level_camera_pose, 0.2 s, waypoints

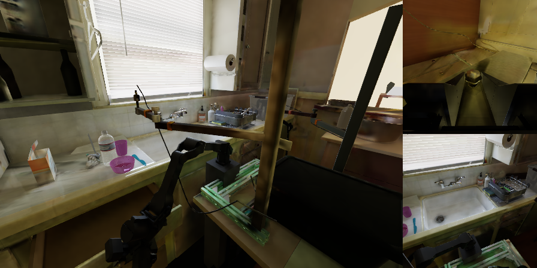R -278 614 357, -65 73 -21, -57 -65 -50, 30. Camera 643, 0 35 94, 100 -1 0
R430653339435573479443435450030

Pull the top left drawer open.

R431653339435573478443435450047
